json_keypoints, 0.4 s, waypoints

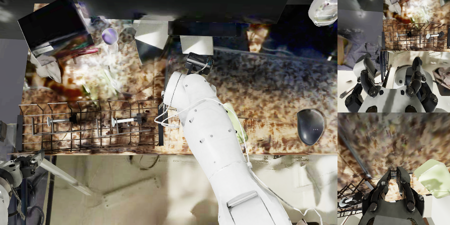R 549 -52 12, 25 -7 -96, -26 -97 0, 14. L 346 341 176, 64 8 -76, 12 -99 -1, 100. Camera 187 -12 1055, 30 2 -95, 7 -100 0
{"right": {"points": [518.0, -44.1, 127.3, 553.0, -35.8, 11.6, 544.2, -68.3, 11.5]}, "left": {"points": [269.5, 331.7, 268.2, 353.4, 282.0, 176.1, 339.2, 401.0, 176.9]}}

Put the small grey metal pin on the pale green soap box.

{"right": {"points": [509.2, -55.0, 167.4, 541.8, -53.1, 51.6, 536.8, -72.4, 51.5]}, "left": {"points": [269.3, 331.7, 267.7, 353.2, 281.9, 175.7, 339.0, 400.8, 176.4]}}
